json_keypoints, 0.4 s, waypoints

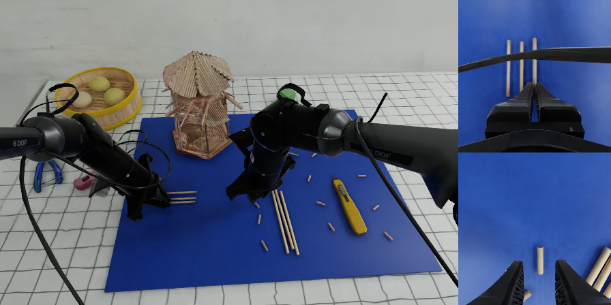R 346 -4 44, 10 6 -99, 50 -87 0, 19. L 346 190 24, 0 -46 -89, -100 -3 2, 3. Camera 27 60 535, 66 -2 -75, -3 -100 0
{"right": {"points": [333.8, -11.4, 162.9, 336.1, 13.0, 43.8, 355.6, -20.8, 43.7]}, "left": {"points": [346.1, 244.8, 130.9, 334.5, 189.2, 24.6, 357.1, 189.8, 24.2]}}

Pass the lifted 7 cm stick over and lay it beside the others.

{"right": {"points": [334.0, -11.4, 162.9, 336.1, 13.4, 43.8, 355.9, -21.1, 43.7]}, "left": {"points": [347.0, 244.8, 130.7, 327.0, 189.0, 24.7, 364.6, 190.0, 23.7]}}
